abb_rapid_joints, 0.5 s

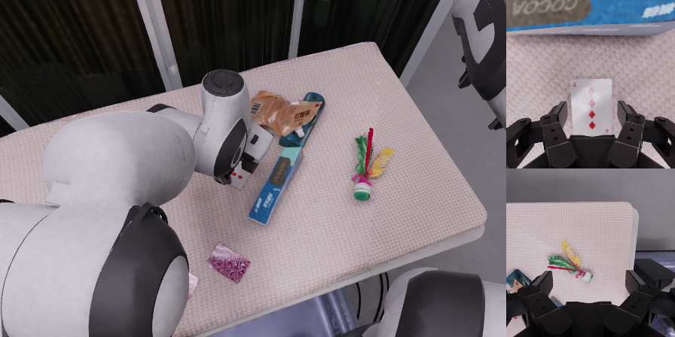R joints -71 -30 31 -138 16 112 -5, 335 -494 330, 0 0 -100, -100 1 0, 85. L joints -23 32 -11 -115 9 146 55, 502 -88 40, -1 -1 -100, -65 76 0, 60. Camera 98 13 893, 41 -15 -90, -35 -94 0
T_ROB_R: MoveAbsJ [-71.4,-29.7,31.1,-138.3,16.2,111.7,-4.6], vmax, fine, tool0;
T_ROB_R: g_MoveTo 84.7;
T_ROB_L: MoveAbsJ [-22.9,32.1,-10.6,-114.6,9.0,145.8,55.0], vmax, fine, tool0;
T_ROB_L: g_MoveTo 59.6;

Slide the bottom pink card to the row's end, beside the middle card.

T_ROB_R: g_MoveTo 84.8;
T_ROB_L: MoveAbsJ [-23.8,34.0,-9.5,-114.0,10.1,147.3,54.0], vmax, fine, tool0;
T_ROB_L: g_MoveTo 65.5;
